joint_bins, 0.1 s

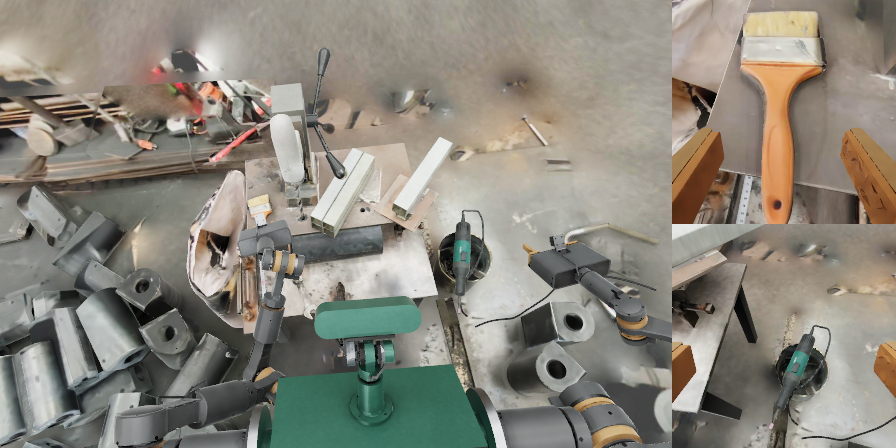R joints 95 12 83 128 -14 -29 -72, 425 -494 354, 78 16 -60, 18 -98 -2, 69. L joints -144 -121 119 -100 48 88 -28, 597 246 238, 69 16 -71, 22 -97 0, 45. Camera 35 44 1333, 45 -1 -89, -7 -100 -2

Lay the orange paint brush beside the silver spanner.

122 135 130 128 125 131 136 246 128 128 128 128 128 128 128 157
